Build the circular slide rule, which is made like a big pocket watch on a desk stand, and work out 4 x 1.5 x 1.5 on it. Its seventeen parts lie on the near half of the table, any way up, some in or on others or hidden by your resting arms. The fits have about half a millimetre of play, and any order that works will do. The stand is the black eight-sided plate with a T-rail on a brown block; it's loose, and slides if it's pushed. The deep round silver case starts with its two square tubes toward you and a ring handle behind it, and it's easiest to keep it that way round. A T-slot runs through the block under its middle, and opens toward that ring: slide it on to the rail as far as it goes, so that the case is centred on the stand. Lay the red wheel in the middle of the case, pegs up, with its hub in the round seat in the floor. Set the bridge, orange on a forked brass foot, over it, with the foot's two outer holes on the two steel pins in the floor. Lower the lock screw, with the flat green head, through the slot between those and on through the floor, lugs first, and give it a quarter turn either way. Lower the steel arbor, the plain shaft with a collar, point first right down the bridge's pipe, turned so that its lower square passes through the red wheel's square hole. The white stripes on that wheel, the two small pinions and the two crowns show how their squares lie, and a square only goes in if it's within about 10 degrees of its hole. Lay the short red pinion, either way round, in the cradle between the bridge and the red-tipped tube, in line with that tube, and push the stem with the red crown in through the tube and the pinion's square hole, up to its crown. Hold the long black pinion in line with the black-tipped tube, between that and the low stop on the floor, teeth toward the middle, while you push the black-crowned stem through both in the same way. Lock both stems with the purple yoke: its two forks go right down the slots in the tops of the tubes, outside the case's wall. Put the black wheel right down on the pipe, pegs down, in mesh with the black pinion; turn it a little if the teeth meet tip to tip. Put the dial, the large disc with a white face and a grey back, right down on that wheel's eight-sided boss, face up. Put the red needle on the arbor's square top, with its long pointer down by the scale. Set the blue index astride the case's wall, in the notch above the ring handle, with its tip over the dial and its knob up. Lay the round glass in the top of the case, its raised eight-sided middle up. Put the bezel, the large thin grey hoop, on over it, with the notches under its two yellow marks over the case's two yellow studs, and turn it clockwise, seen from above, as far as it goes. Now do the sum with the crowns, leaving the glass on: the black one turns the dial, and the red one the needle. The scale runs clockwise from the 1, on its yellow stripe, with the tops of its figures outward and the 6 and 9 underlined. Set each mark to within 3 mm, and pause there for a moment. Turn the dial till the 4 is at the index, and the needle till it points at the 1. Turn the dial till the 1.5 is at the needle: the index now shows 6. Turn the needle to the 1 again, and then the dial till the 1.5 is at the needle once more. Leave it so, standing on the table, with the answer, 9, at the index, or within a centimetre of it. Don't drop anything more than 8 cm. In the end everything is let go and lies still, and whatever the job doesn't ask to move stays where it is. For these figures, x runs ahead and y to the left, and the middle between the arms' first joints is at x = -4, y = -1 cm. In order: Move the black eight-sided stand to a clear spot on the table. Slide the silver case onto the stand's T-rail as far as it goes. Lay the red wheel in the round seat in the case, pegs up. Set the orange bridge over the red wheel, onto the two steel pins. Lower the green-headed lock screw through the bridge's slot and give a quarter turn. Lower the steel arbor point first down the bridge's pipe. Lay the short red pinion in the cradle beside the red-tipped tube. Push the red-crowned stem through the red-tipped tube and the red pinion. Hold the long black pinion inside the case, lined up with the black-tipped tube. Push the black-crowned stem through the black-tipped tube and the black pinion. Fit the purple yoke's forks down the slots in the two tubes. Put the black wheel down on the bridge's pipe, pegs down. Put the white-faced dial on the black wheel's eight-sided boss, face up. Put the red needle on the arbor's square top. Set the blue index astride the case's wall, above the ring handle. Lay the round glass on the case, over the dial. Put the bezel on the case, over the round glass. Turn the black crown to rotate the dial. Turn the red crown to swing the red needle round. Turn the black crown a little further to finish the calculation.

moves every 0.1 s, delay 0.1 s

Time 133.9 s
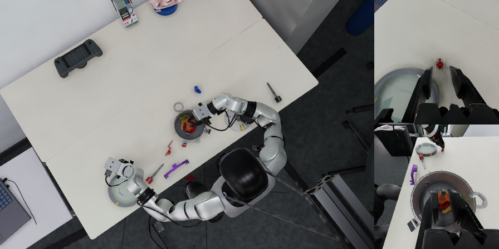C579 R499833317426551456448499586018e574811320 L423853277445578529541495591032e474814233

L496511501
L495510502
L496508501
L496509501
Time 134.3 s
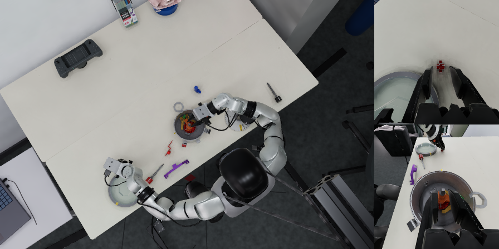C579 R499833317426551456448499586018e574811320 L422856277445578529540495591032e474814234

L496509502
L496508502
L498506500500500500476
L500504500500500500476
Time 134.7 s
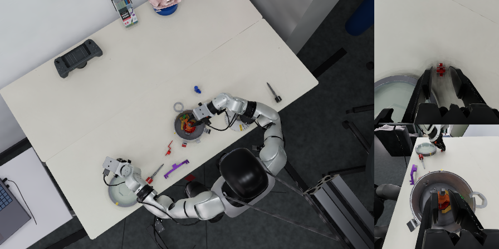C579 R499833317426551456448499586018e574811320 L420858278445578528540495591021e474814236

L501502500500500500487
L501502499499500500493
L501502499499500500493
L501502500499500500493
L501502500
L501502499
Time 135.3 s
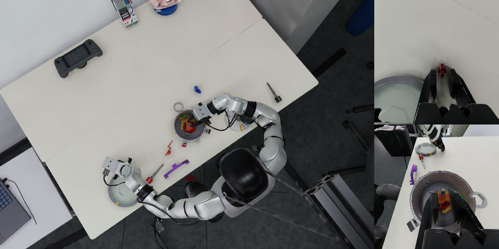C579 R499833317426551456448499586018e574811320 L420858278444578529540495591016e474814236

L501502499
L501502500
L501502500
L501502499
L501502499
hold
L501502499
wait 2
L501494499
L501487499
L505482505502502498490
L507478512506503497490
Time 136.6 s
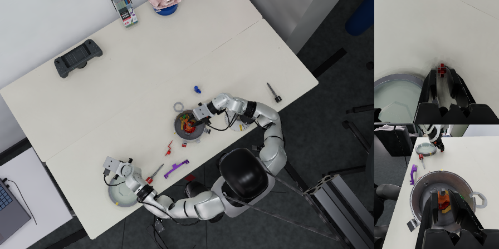C579 R499833317426551456448499586018e574811320 L422857277446579527541497591016e473814236

L514479523511505494490
L520480531514507492490
L515484526512505494490
L517485527512506494490
